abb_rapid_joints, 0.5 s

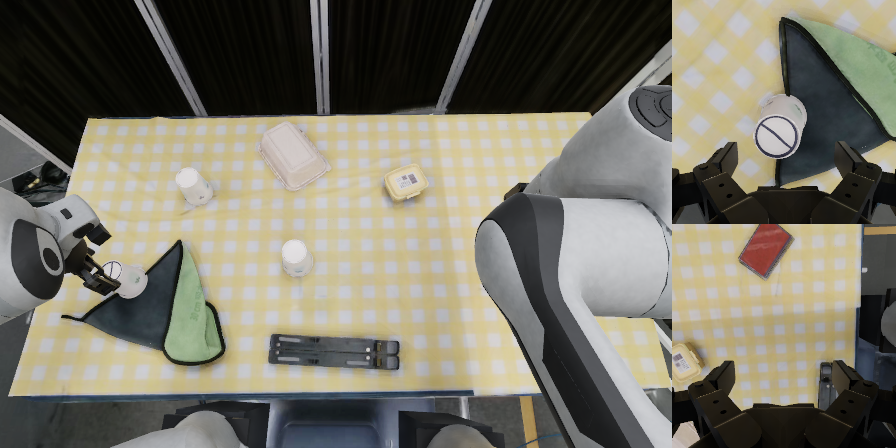R joints 1 -40 -1 -152 -1 112 46, 332 -254 315, -1 -1 -100, -100 0 1, 85. L joints 22 -10 13 -158 4 149 28, 322 466 130, 1 0 -100, -67 -74 0, 85. Camera 143 -7 879, 37 2 -93, 5 -100 0
T_ROB_R: MoveAbsJ [0.8,-40.1,-0.5,-152.2,-1.1,111.5,45.8], vmax, fine, tool0;
T_ROB_R: g_MoveTo 84.9;
T_ROB_L: MoveAbsJ [21.8,-9.8,13.0,-158.3,3.8,148.7,28.2], vmax, fine, tool0;
T_ROB_L: g_MoveTo 85.0;

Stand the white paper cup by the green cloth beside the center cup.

T_ROB_L: MoveAbsJ [21.5,-4.6,13.4,-157.4,1.7,152.9,30.1], vmax, fine, tool0;
